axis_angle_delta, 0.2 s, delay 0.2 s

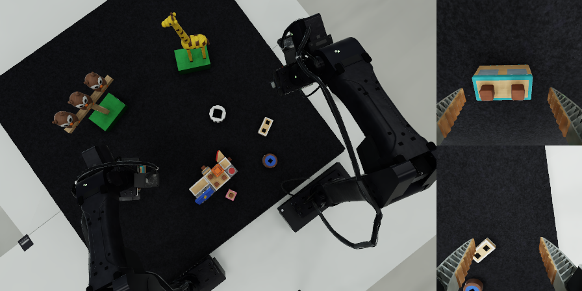R 369 -342 171, 19 0 -98, -21 -98 -4, 67. L 398 213 60, 0 -2 -100, -83 55 -1, 83. Camera 294 -49 833, 5 -3 -100, -57 -82 0

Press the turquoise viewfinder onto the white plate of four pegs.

right position: 0.0 0.0 0.0; rotation: 0.09 0.61 0.79 0.1; gripper: 6.6
left position: 0.5 0.1 -2.1; rotation: 0.00 -0.99 0.11 0.8; gripper: 8.4
